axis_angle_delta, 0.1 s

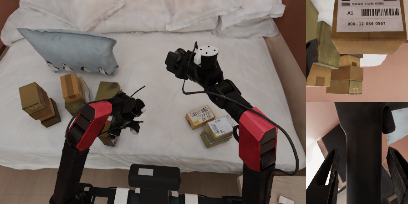R 507 -48 430, 81 51 -27, -50 37 -79, 44. L 309 228 161, 4 52 -85, -99 11 1, 100. Camera 3 -6 919, 52 6 -85, 8 -100 -2

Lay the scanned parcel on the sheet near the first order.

right position: 0.0 0.0 0.0; rotation: -0.29 -0.02 0.96 0.1; gripper: 0.0
left position: 0.1 1.7 -2.3; rotation: 0.55 -0.65 -0.52 0.3; gripper: 10.1
